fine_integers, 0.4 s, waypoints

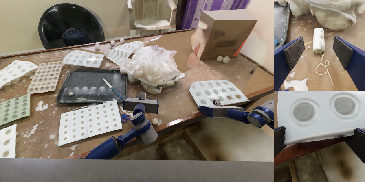R 537 -403 22, 66 2 -75, 2 -100 -1, 86. L 559 -29 70, 76 -9 -65, -12 -99 0, 54. Base. Camera 116 0 657, 65 1 -76, 1 -100 0
53686,-40329,2191,-29297,-211,-11015,8600,55929,-2894,7046,28010,-1737,12964,5427,0,0,0

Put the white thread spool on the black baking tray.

51022,-41736,6686,-29297,-211,-11015,8600,55928,-2895,7044,28058,-1709,12859,5484,6,-8,0
